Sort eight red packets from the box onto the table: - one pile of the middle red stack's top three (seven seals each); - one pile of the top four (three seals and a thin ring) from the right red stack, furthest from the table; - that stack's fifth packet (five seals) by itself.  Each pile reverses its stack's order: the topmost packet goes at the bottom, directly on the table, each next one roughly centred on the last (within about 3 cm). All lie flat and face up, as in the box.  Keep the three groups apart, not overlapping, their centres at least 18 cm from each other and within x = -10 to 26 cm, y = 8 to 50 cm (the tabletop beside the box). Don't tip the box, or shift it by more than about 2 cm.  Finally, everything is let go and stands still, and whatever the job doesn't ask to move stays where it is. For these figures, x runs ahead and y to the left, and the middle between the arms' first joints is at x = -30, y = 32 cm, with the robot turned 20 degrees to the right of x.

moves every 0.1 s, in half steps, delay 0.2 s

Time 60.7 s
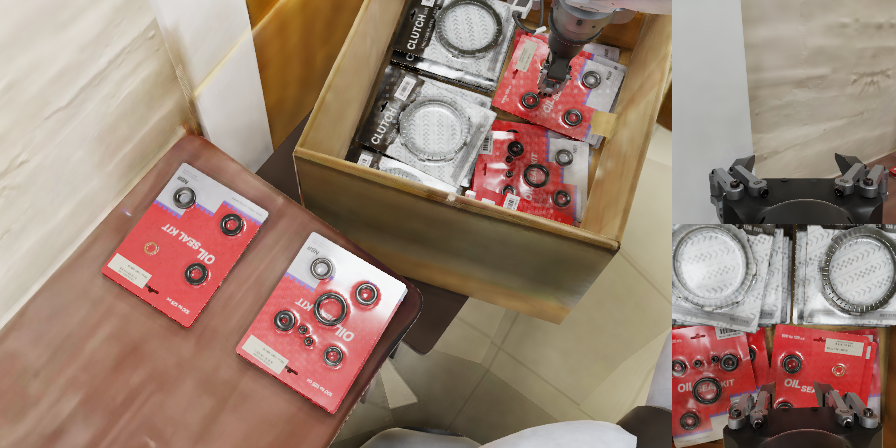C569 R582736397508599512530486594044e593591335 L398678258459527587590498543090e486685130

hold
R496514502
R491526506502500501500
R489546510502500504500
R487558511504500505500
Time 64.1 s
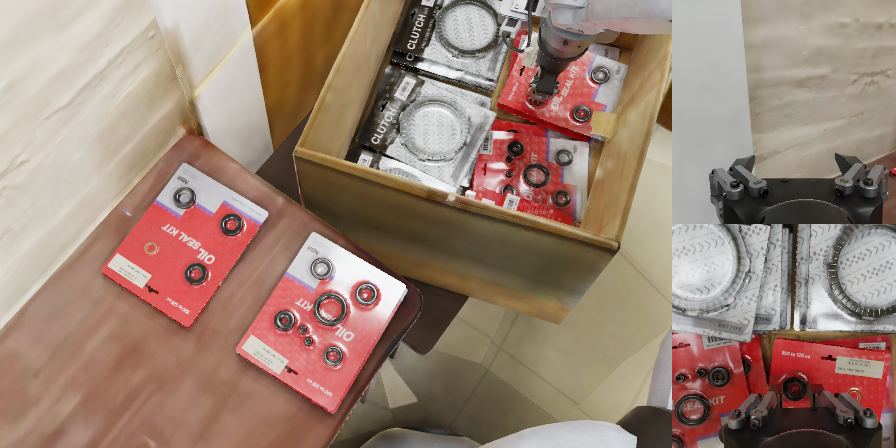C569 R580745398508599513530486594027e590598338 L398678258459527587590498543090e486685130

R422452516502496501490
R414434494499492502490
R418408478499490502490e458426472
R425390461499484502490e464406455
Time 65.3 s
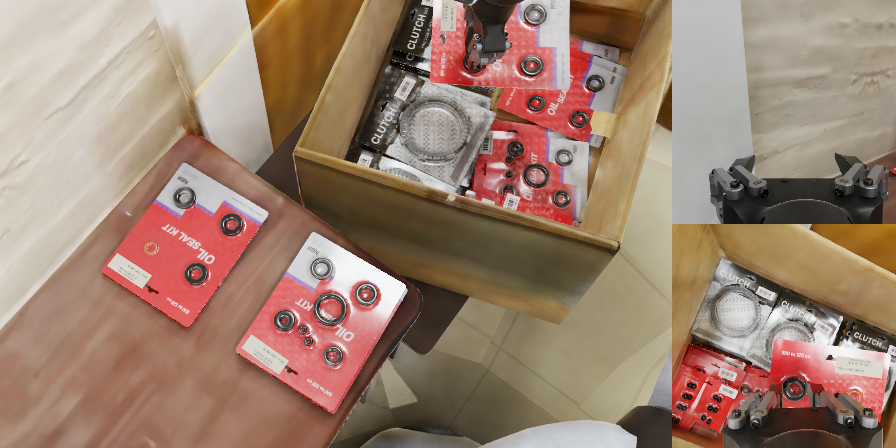C569 R540690375500599510488490599027e579557312 L398678258459527587590498543090e486685130

R407440408497460501490
R404456401496458500490
R400464403496458500490e484488481
R398476402496458500490e482496496
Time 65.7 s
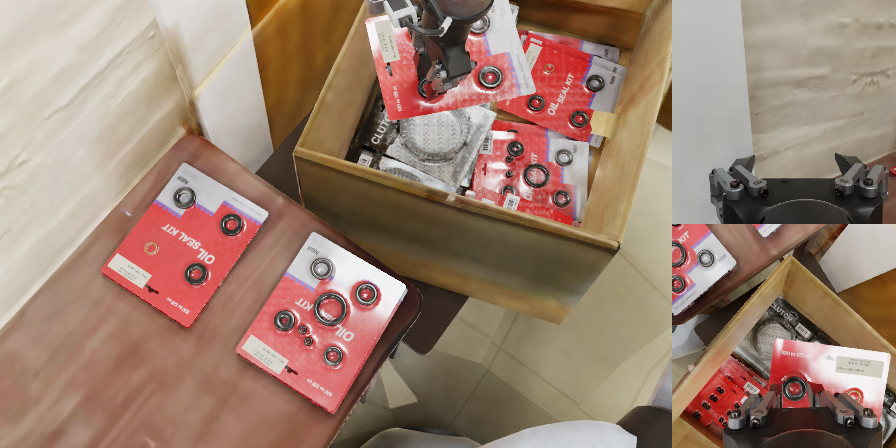C569 R521678357497600507461492592027e576550302 L398678258459527587590498543090e486685130

R393482404497458501490
R393492404497458498490
R391496405495456497490e447514521
R388504410497456498490e444526538
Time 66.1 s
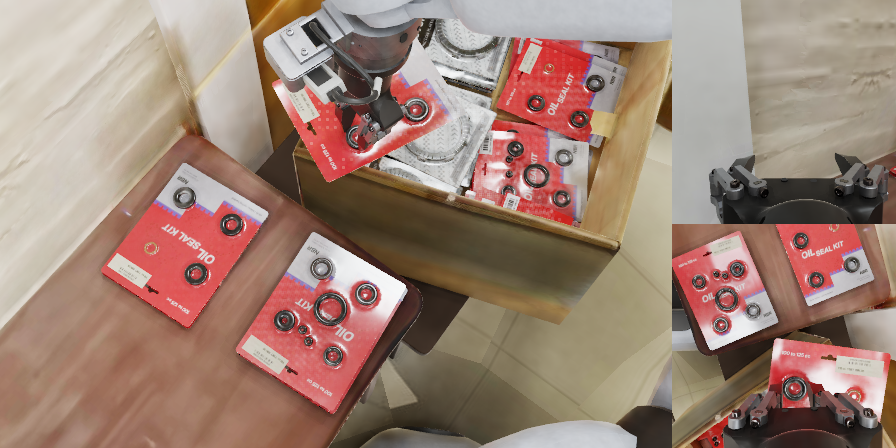C569 R500674337496600503436495576027e569549300 L398678258459527587590498543090e486685130

R385510413496458500490
R387528421497464498490
R390542435498470499490e407552541
R407564457498478499490e420572561
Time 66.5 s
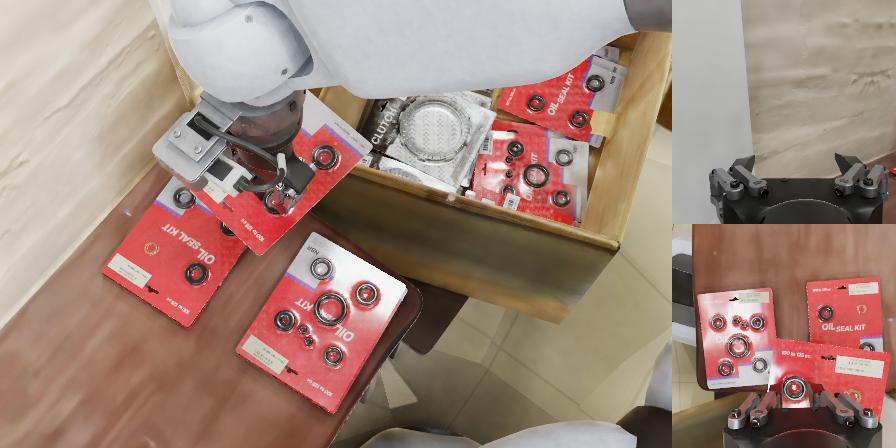C569 R477677319497600499416498555027e554555305 L398678258459527587590498543090e486685130

R420580470496484500490
R437592485498488499490
R446596493498492499490e438588551
R463584496e463588557
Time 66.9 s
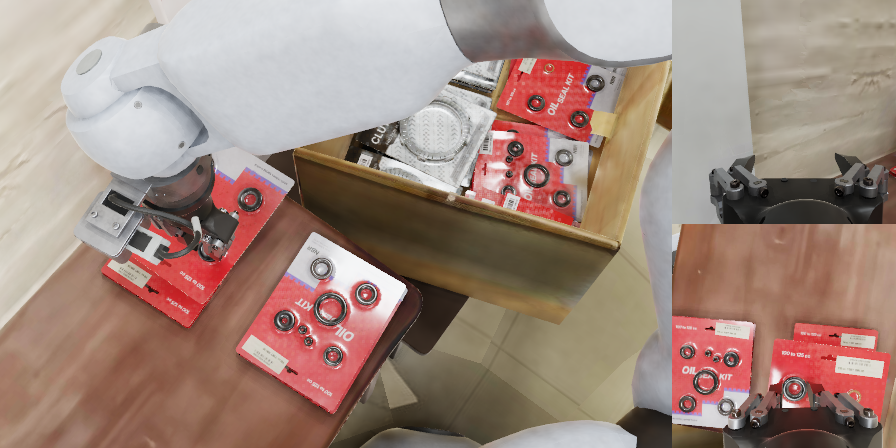C569 R461692313498600498410499543027e539567314 L398678258459527587590498543090e486685130

R475570492
R484544495
R493530500e497538524
R498514503e504526521
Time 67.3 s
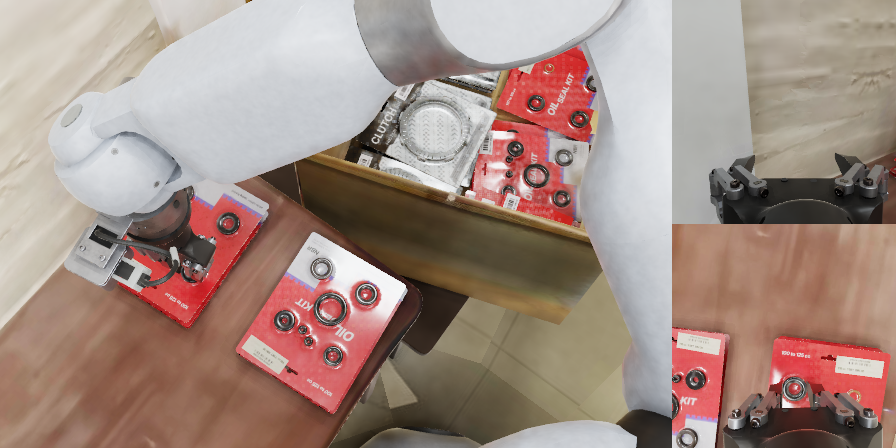C569 R456707311499600497409500542027e531579321 L398678258459527587590498543090e486685130

R498504496
R497498498
hold
hold
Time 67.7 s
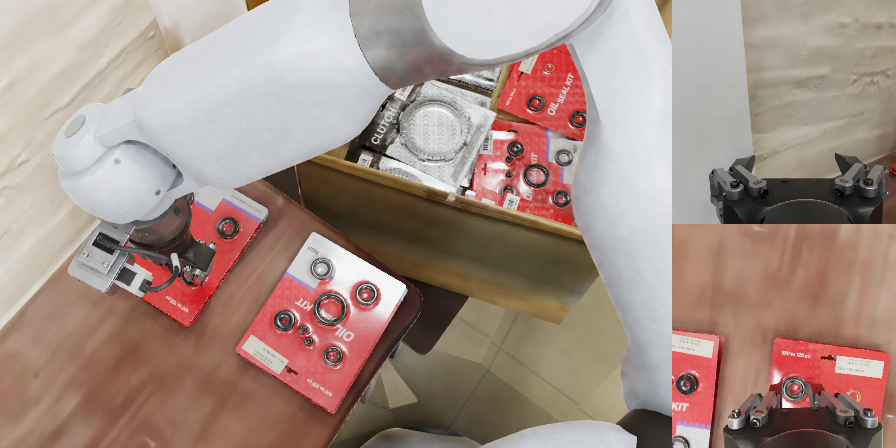C569 R455709312499600497409500542027e531583323 L398678258459527587590498543090e486685130

R499498502500500500518
R500498500500498500518
R500500500500498500515
hold
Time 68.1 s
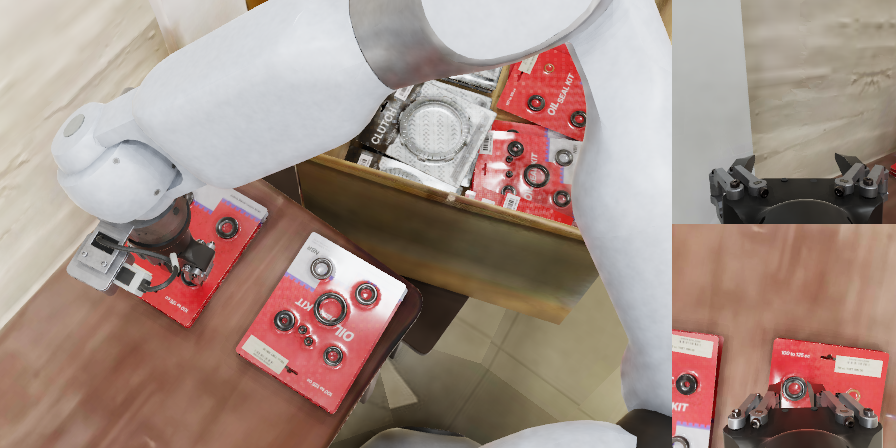C569 R455708312499600497409500541040e531583323 L398678258459527587590498543090e486685130

hold
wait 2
R502484501
R503468502
R526444518502502501500
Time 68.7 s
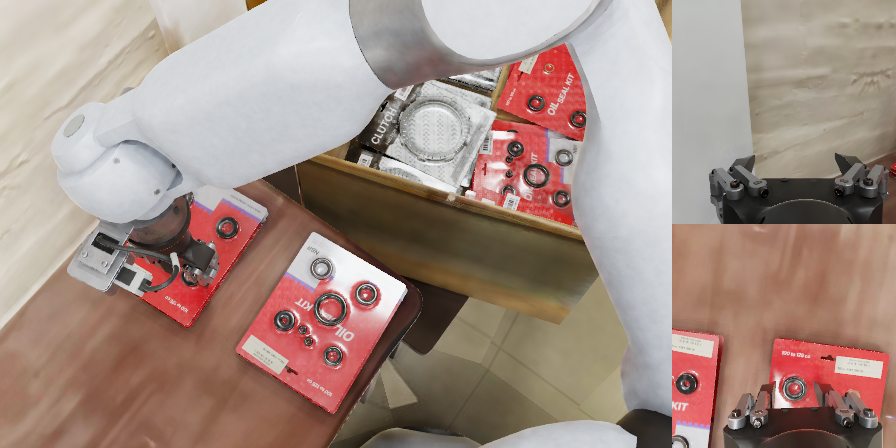C569 R456708312499600497409500541044e533581323 L398678258459527587590498543090e486685130

R553432532502504501500e579468520
R583428553502512501500e611466526
R598432558499518502500
R609440567501526503500
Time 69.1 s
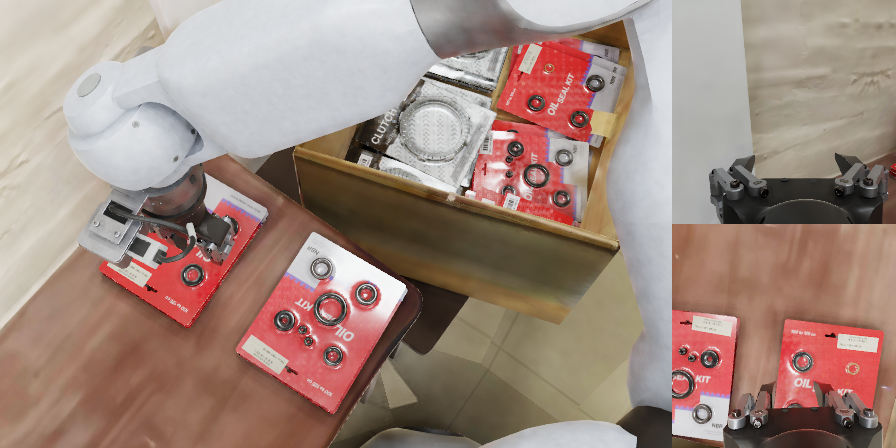C569 R465695319498600498410499545044e545576324 L398678258459527587590498543090e486685130

R613450569503532502500
R619464570503538502500
R619474573503542502500e615476477
R619488578503544502500e604480472
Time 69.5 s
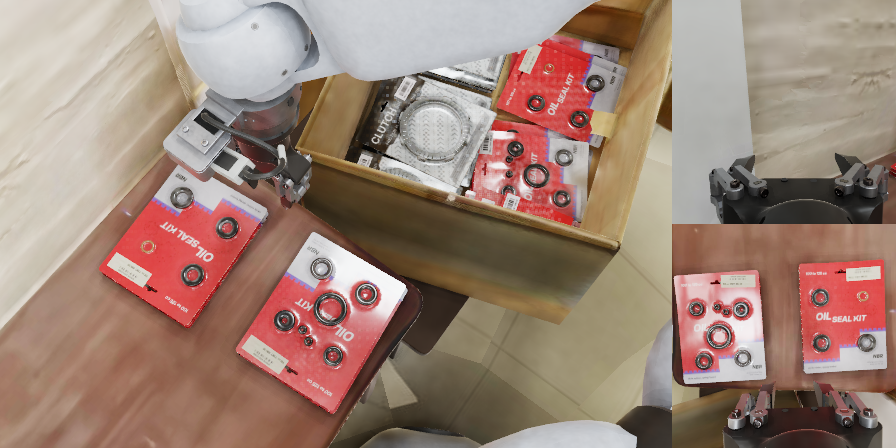C569 R487684334496600501423496563044e570570325 L398678258459527587590498543090e486685130

R620496580504544500500
R617520577502546501500
R613536576503546502500
R612554571504546500500e558510486
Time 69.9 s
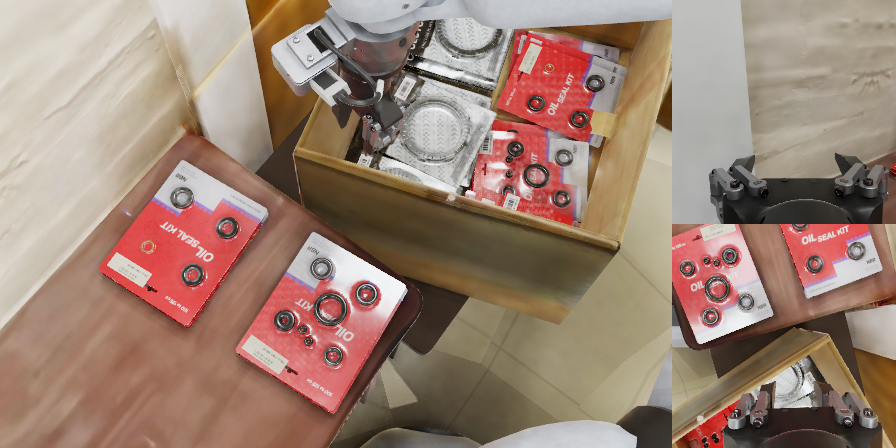C569 R511683350495600505446494584044e591569322 L398678258459527587590498543090e486685130

R607562566504544500500e542506486
R610570565504544498500
R607576566503546499500
R603580565503546499500
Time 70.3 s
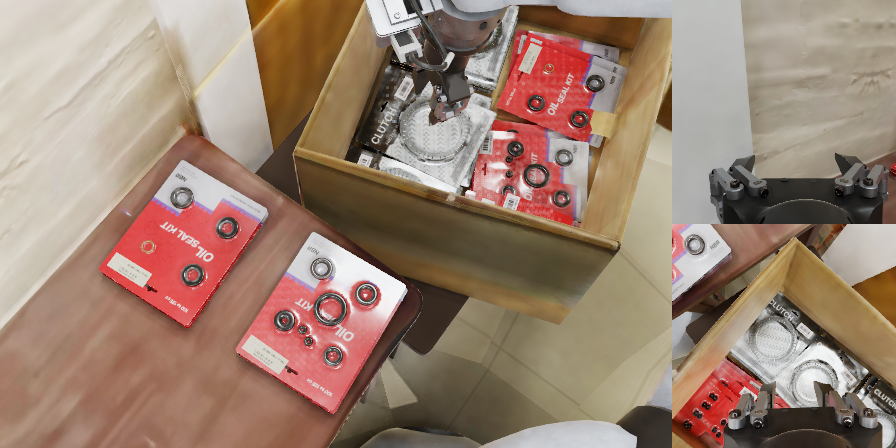C569 R534695365497599510475490596044e603574321 L398678258459527587590498543090e486685130

R602582563503546499500e516530512
R601584562503544499500e503524514
R606584565503542495500
R603588561502536497500
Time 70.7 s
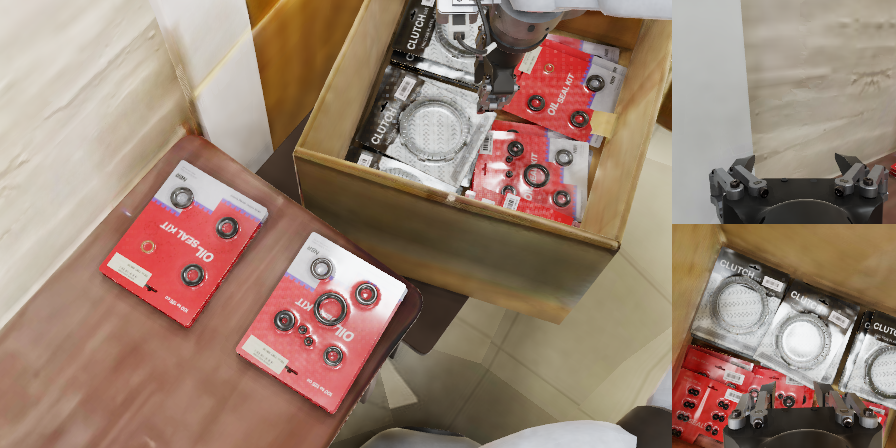C569 R554711378500599513507487599044e610583323 L398678258459527587590498543090e486685130

R599588561501530498500
R590582555501520498500e476528528
R583574553501514498500e461518530
R570556543502506497500
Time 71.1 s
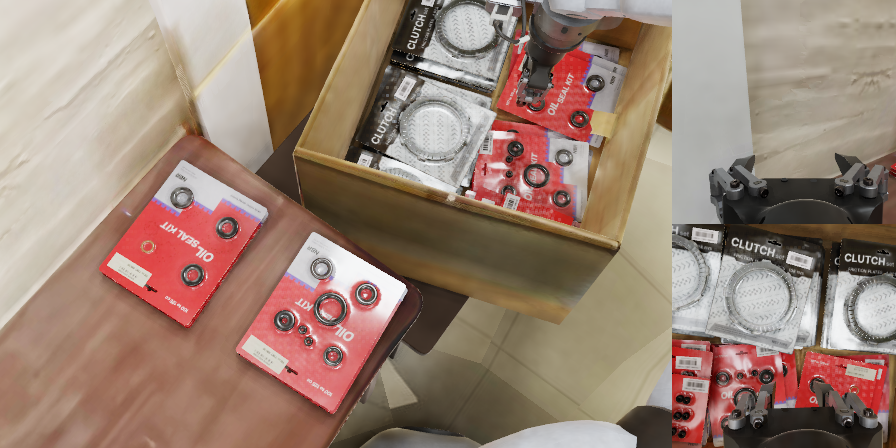C569 R572728389503599513527487595044e611591328 L398678258459527587590498543090e486685130

R559548534
R537532520e476514516
R525520513e473504514
R515508507
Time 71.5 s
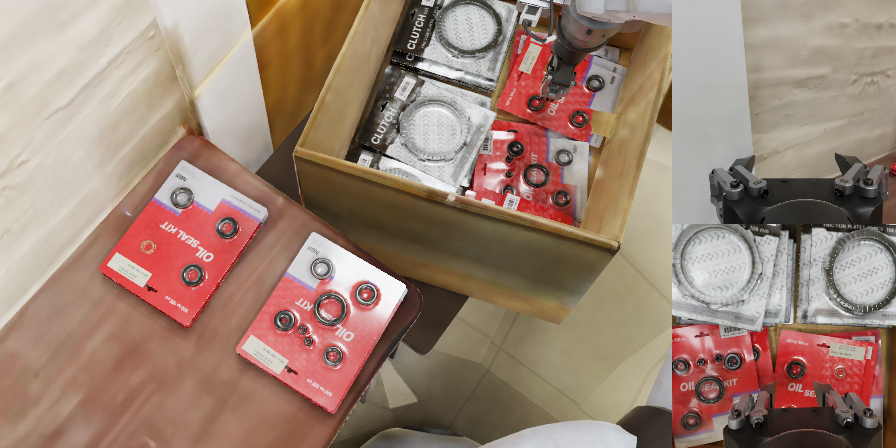C569 R583738396504599514530486594044e606595332 L398678258459527587590498543090e486685130

R508504502
hold
hold
hold
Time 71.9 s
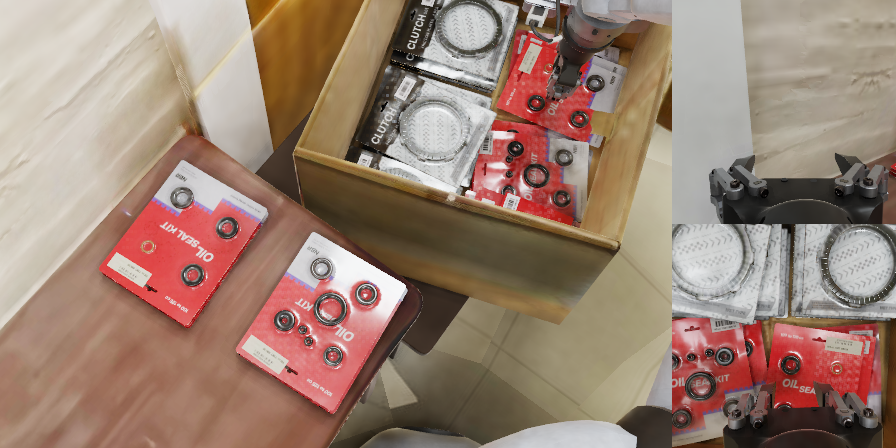C569 R585739397505599514529485594044e603596334 L398678258459527587590498543090e486685130

hold
R496514502
R492526505498502499500
R489542507497502501500
R487554511497500501500
R492552505e464536525
R495542504497500501500e470530519
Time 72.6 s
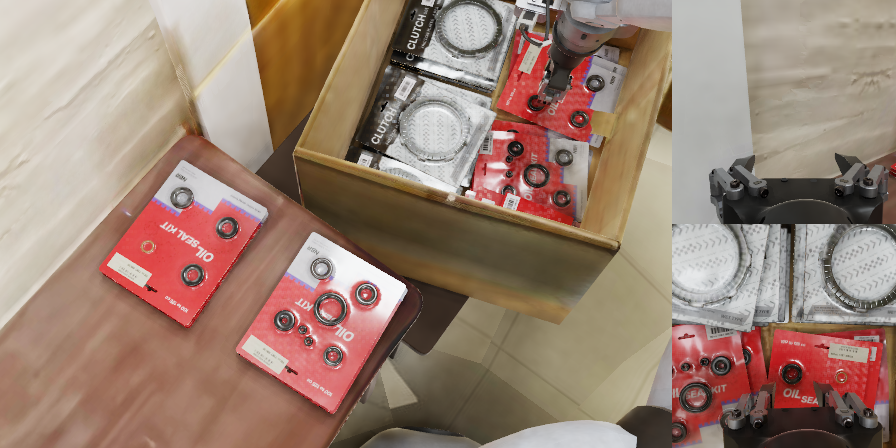C569 R582747398504599512530487594044e599600336 L398678258459527587590498543090e486685130

R501526503
R503518502
R499508502
hold
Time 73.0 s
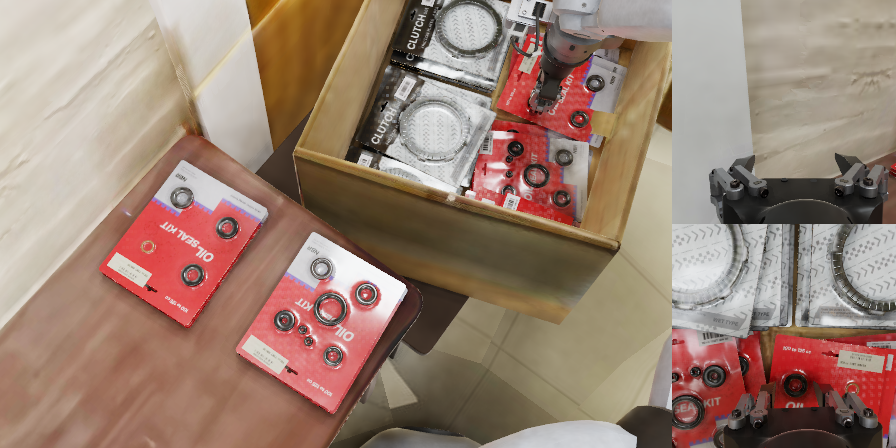C569 R582753399504599511530488595044e595605339 L398678258459527587590498543090e486685130

hold
hold
R500500500500500500469
R500500500500500500469
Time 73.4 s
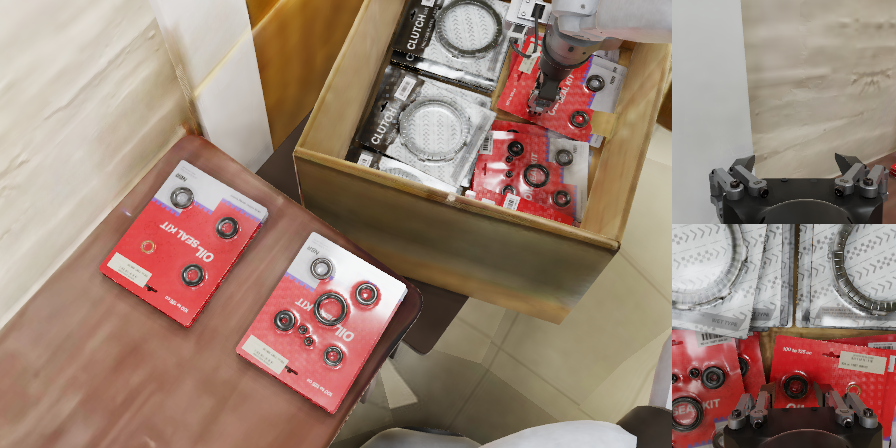C569 R582753399504599511530488595044e595606339 L398678258459527587590498543090e486685130

R500500500500500500478
R500500500500500500487
R500500500500500500487
R500500500500500500487
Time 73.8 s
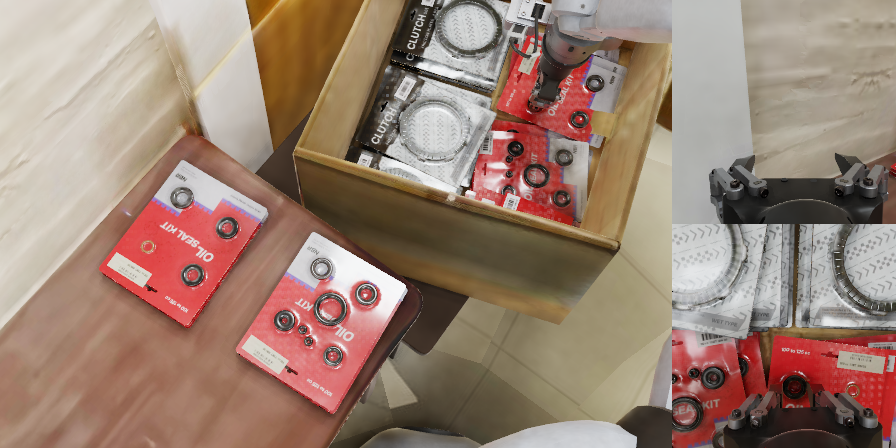C569 R582753399504599511530488595027e595605339 L398678258459527587590498543090e486685130

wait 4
R504496509
R506492520
R506474518
R505460508
R491442504
R483434501
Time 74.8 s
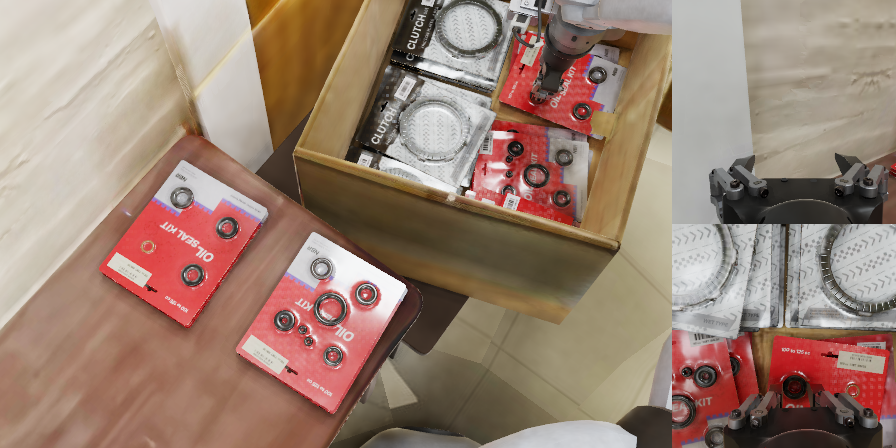C569 R582749402504599512530488595027e595603339 L398678258459527587590498543090e486685130

R447438510
R421450515500498500490
R410430501499492502490
R419404490500488500490
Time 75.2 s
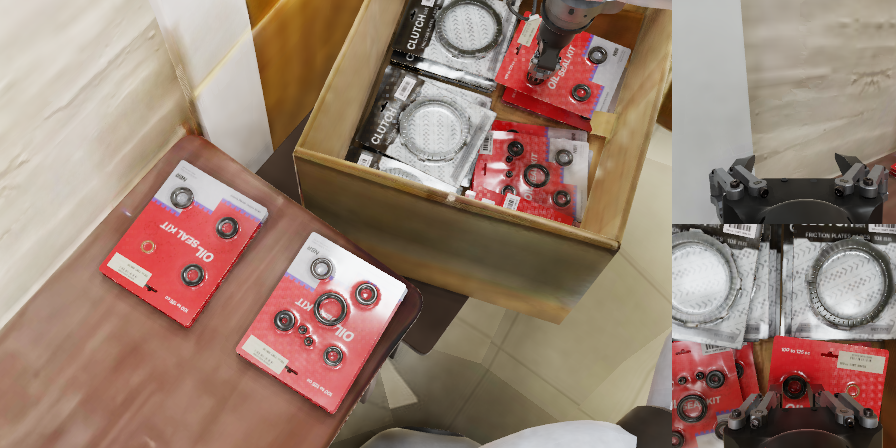C569 R573737403504599511530488595027e593594336 L398678258459527587590498543090e486685130

R429380478500482500490e471408463
R438372464497478501490e473400453
R451366458497472501490
R455368454499468502490
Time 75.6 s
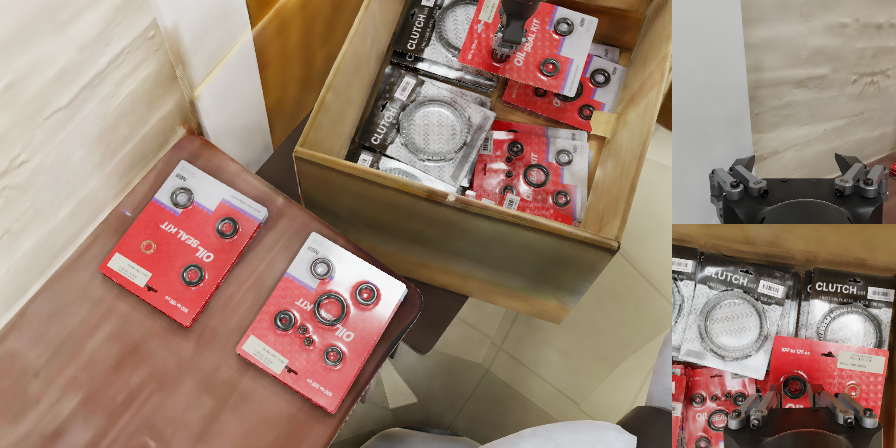C569 R558715399502599510519489598027e588581331 L398678258459527587590498543090e486685130

R444378442499466502490
R432388435497464501490
R415406424497460501490e476438443
R402420423497460501490
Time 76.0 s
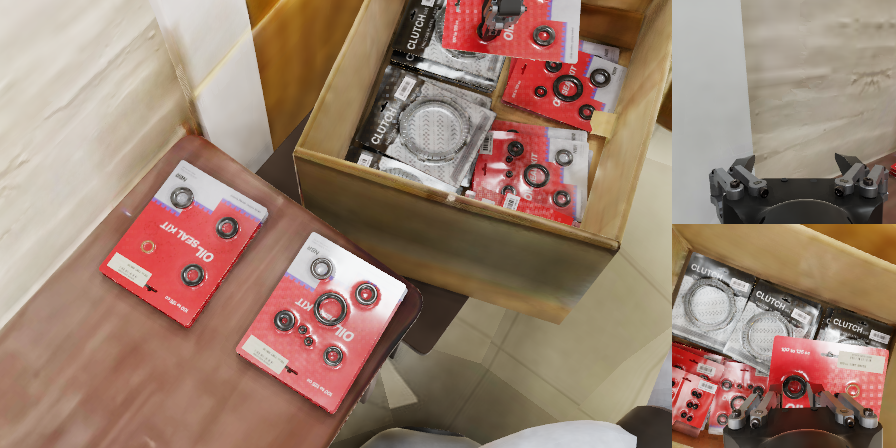C569 R546690389499600509495491599027e585565319 L398678258459527587590498543090e486685130

R395440415496460500490
R391452414497460501490
R386466411497458501490
R383474412496458500490
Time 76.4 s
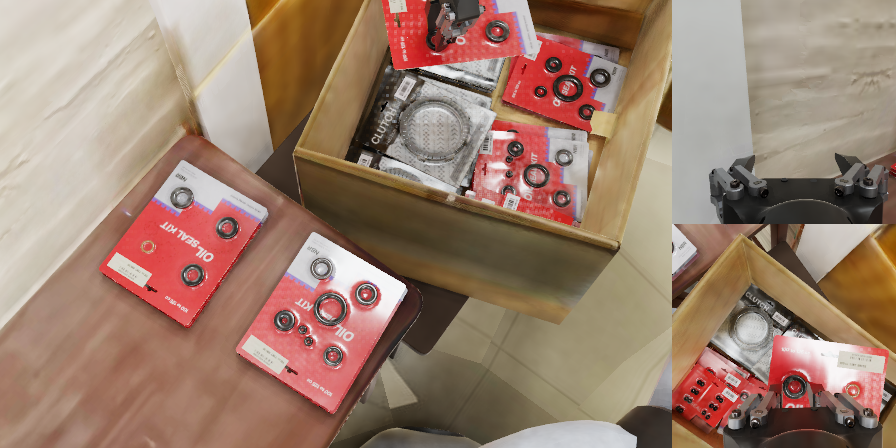C569 R524677373496600506467493594027e578557311 L398678258459527587590498543090e486685130

R381486411497458498490e452500501
R380492412497456498490e450508509
R377498410496456500490
R376500415497458501490
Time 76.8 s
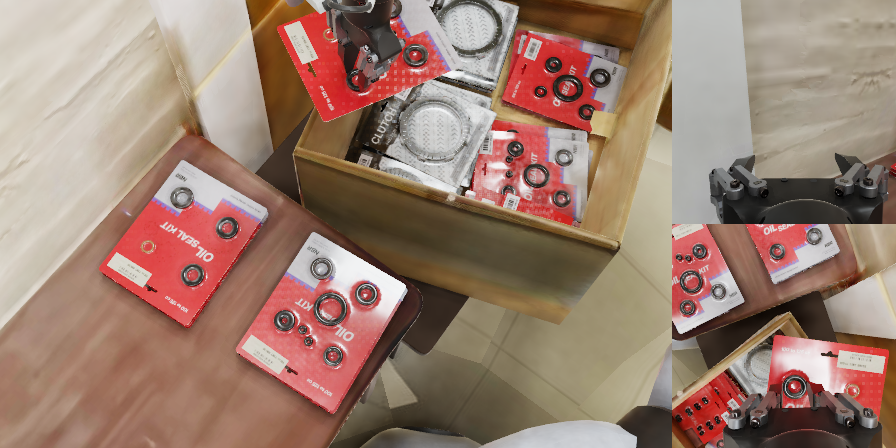C569 R500673355496600502440496580027e567555309 L398678258459527587590498543090e486685130

R381508415497458498490
R382512413497458498490e424536524
R385524416498464499490e428548533
R387534412497470501490
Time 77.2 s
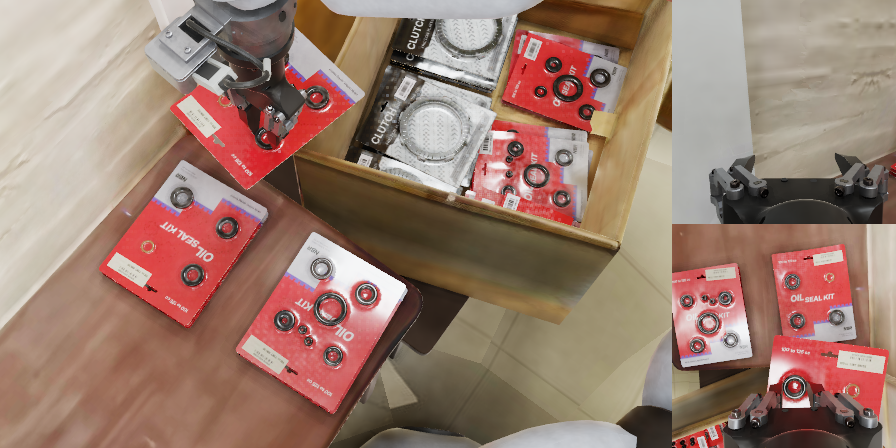C569 R475675337497600499419498558027e552558309 L398678258459527587590498543090e486685130

R420552420498478499490
R446564434498484499490e449554530
R477584446498490499490e470566549
R488600443496494500490
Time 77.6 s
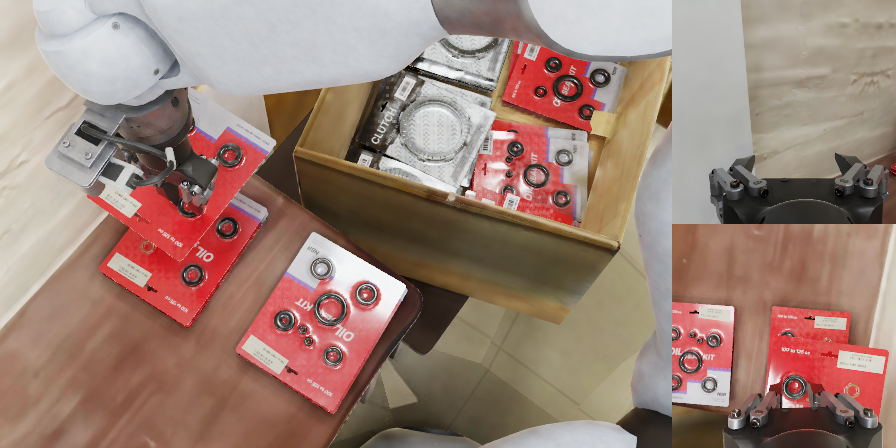C569 R458684322498600499410499544027e538567313 L398678258459527587590498543090e486685130

R500592458
R502578471e481558535
R503552488e496552537
R502534489
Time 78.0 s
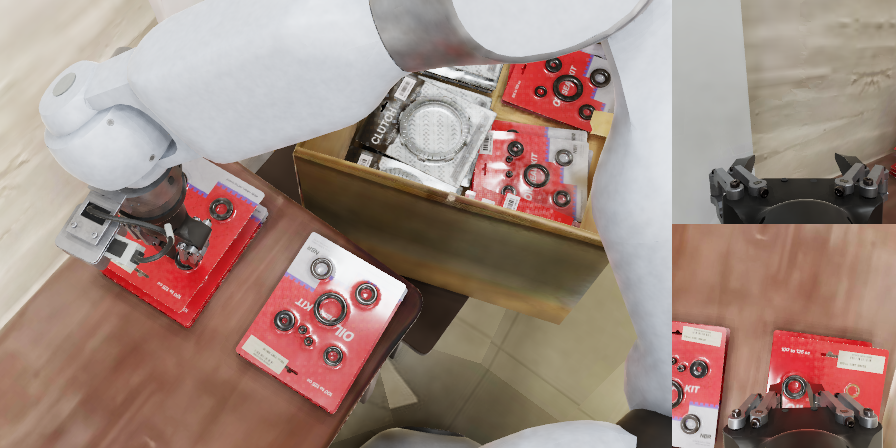C569 R455702314498600498409499541027e533577320 L398678258459527587590498543090e486685130

R499514497
R500504500
hold
hold
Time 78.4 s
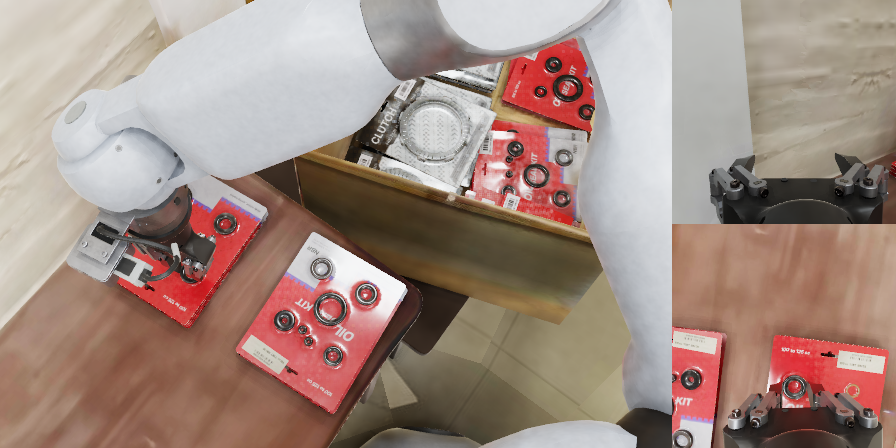C569 R456706313498600496409500541027e532582323 L398678258459527587590498543090e486685130

R501500503502498501537
R501500503502498501537
R503500499500500500530
R500500500500500500511
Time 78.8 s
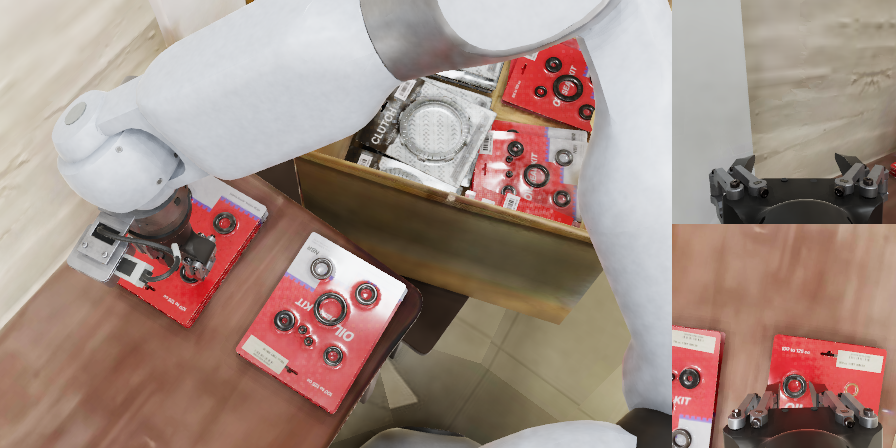C569 R456706313498600497409500541053e532582323 L398678258459527587590498543090e486685130

hold
hold
hold
hold
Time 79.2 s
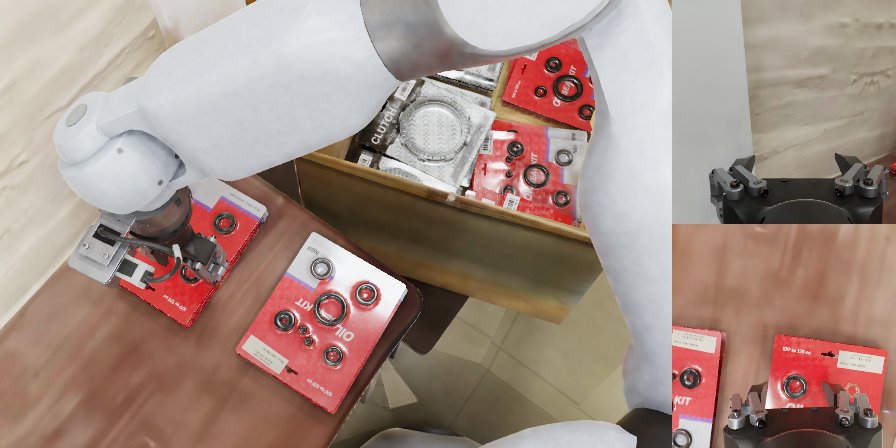C569 R456706313498600497409500541063e533581323 L398678258459527587590498543090e486685130

R502484501
R503468502
R525448520
R550438538500502500500e573476519
R576434560502508501500e600474524
R591434565500512500500
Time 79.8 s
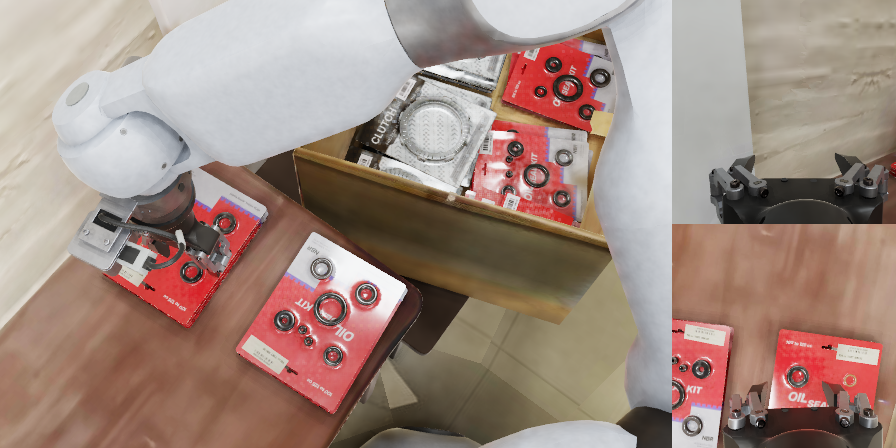C569 R461697317498600497409499541063e541577324 L398678258459527587590498543090e486685130

R602438574503518499500
R606446576503524499500
R610462577503530499500
R612474581504532500500
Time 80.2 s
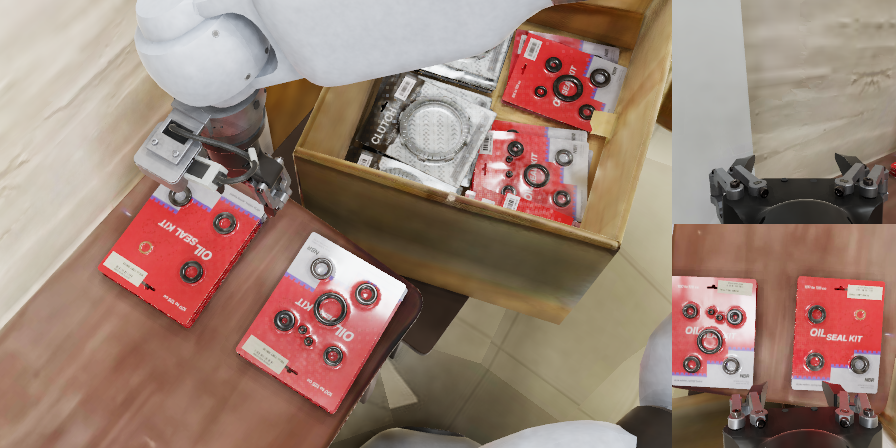C569 R480685332497600499415498552063e563572326 L398678258459527587590498543090e486685130

R616496578504534500500
R616510578503536499500
R616528576503536499500e578506487
R613538576503536499500e568508488
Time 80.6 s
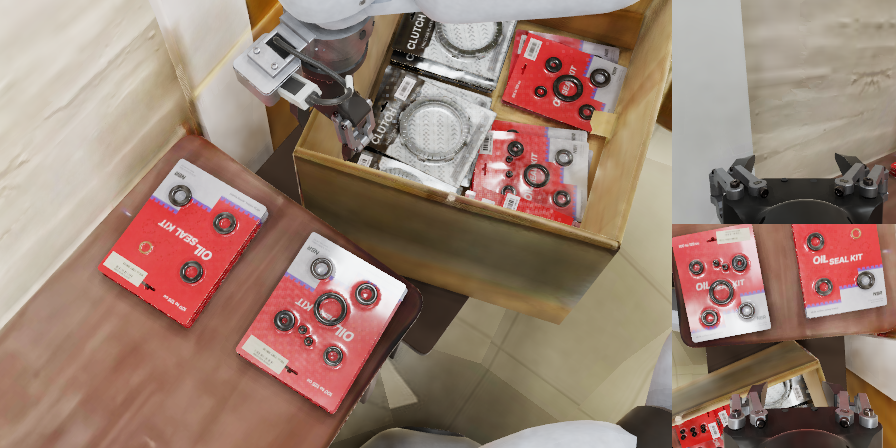C569 R503683349497600502430496571063e584572325 L398678258459527587590498543090e486685130

R614552570504536498500
R610560570504536498500
R608564564504536498500
R606566568504538498500e538524500
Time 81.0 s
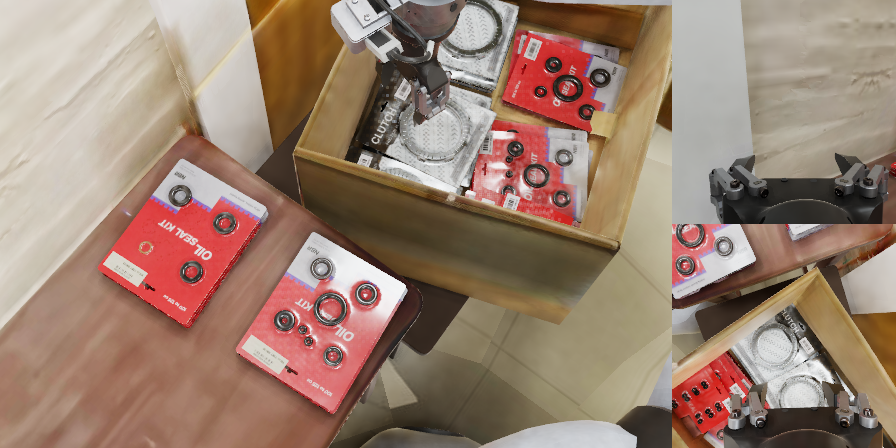C569 R525692364499600506450494586063e597576324 L398678258459527587590498543090e486685130

R606568565502538497500e525520501
R609568567502536497500
R610572565502536497500
R608574564502538497500
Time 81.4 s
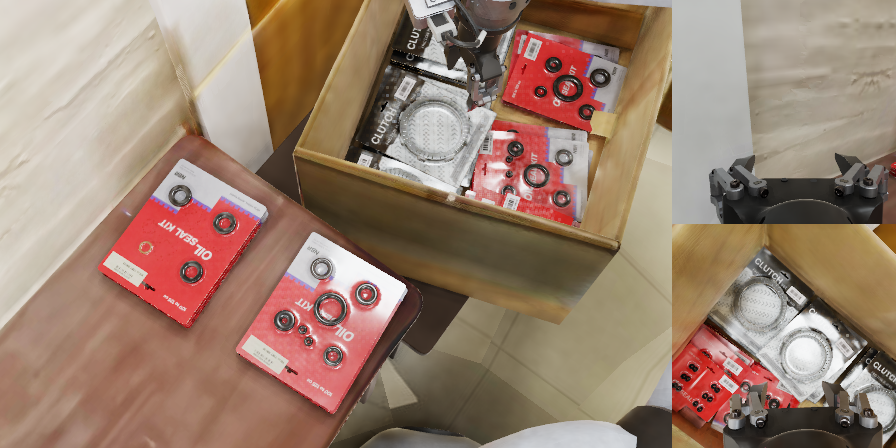C569 R546705378502600509473492596063e605582325 L398678258459527587590498543090e486685130

R607574563502536497500e503528514
R607574563502532497500e494526517
R610574565503526495500
R610574562502522497500
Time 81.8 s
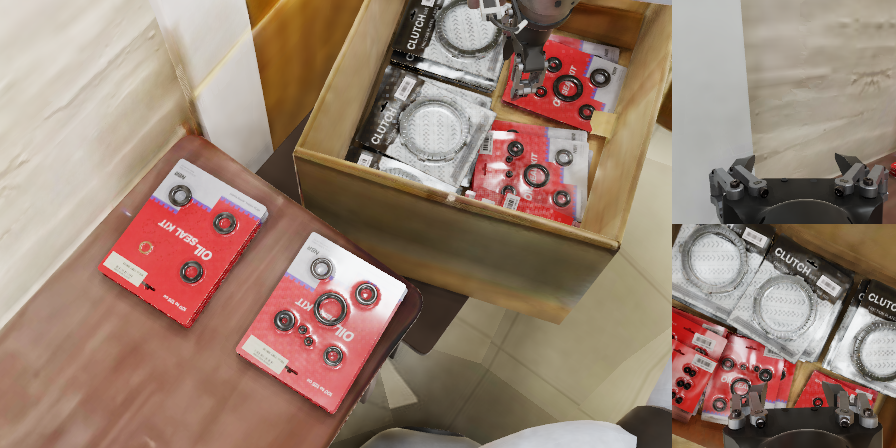C569 R567720390506599510497491599063e608590328 L398678258459527587590498543090e486685130

R599568556501516498500
R587560553501510498500e486542522
R568548542501506498500e483534520
R561538535
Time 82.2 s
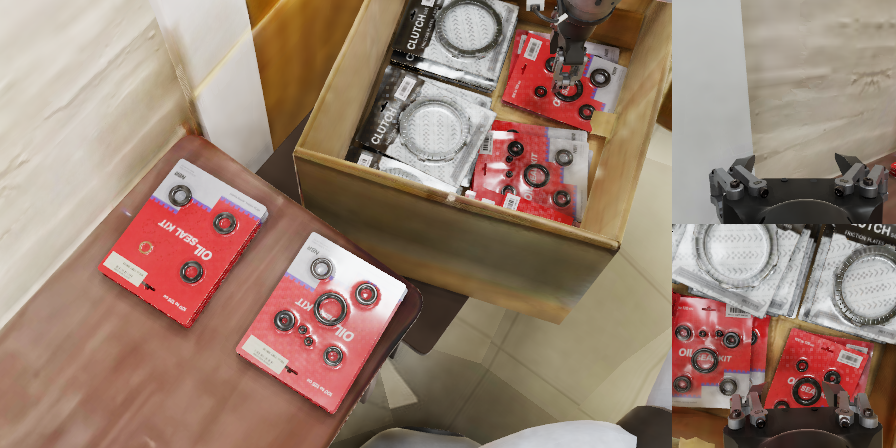C569 R586734401507599510507490599063e608598332 L398678258459527587590498543090e486685130

R540526522
R527516514
R510508506
R503502502
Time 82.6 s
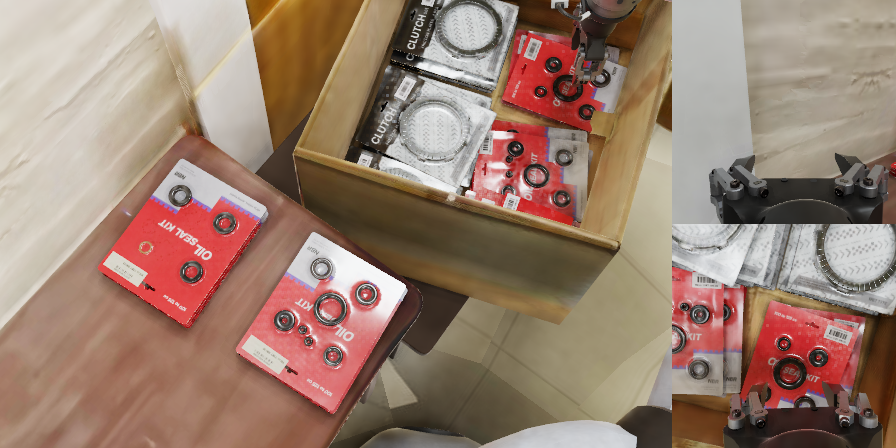C569 R595739407509599510508489599063e606603335 L398678258459527587590498543090e486685130

hold
hold
R499514497498502503500
R499526497
R503544495493502503500
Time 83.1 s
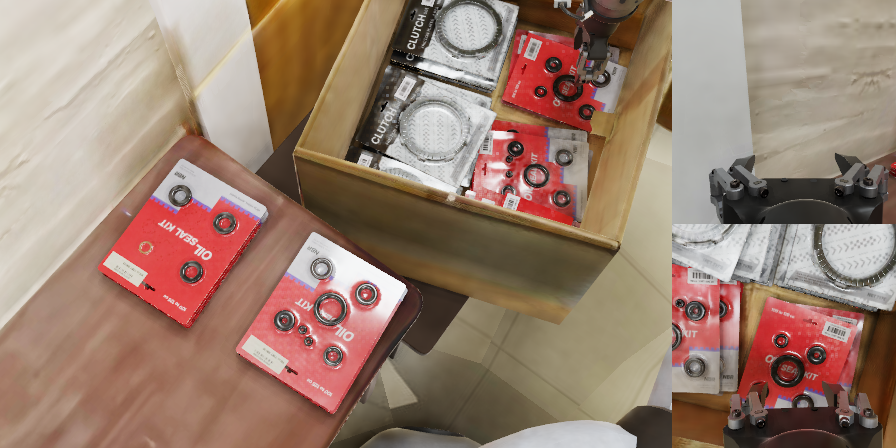C569 R595740407508599510509489599063e605605336 L398678258459527587590498543090e486685130

R502554497492502505500
R504550500493502503500
R506542499
R502526501
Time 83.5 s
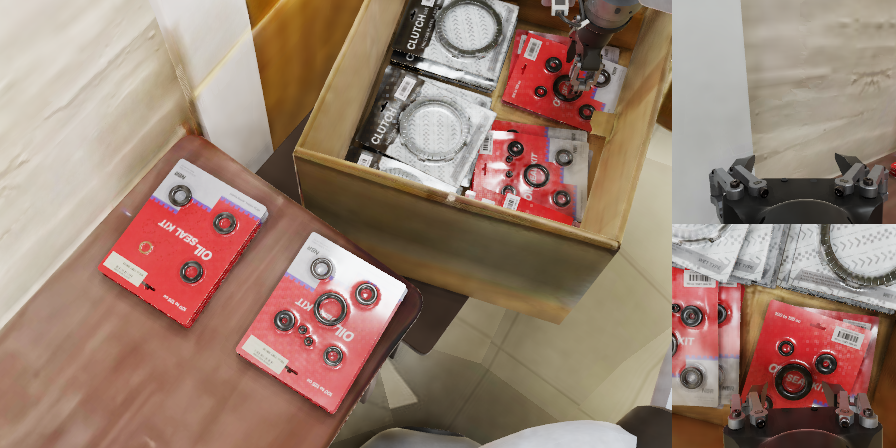C569 R595750406505600505511494599063e602611338 L398678258459527587590498543090e486685130

R502516501
R501506503
hold
hold
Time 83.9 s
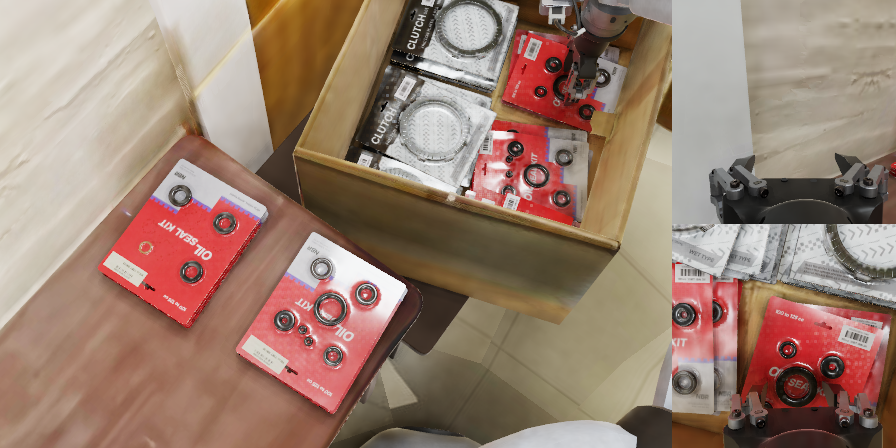C569 R595754406505600505511495599063e600614339 L398678258459527587590498543090e486685130

hold
R499500502499500502470
R500500500499500502470
R502500501500500500478
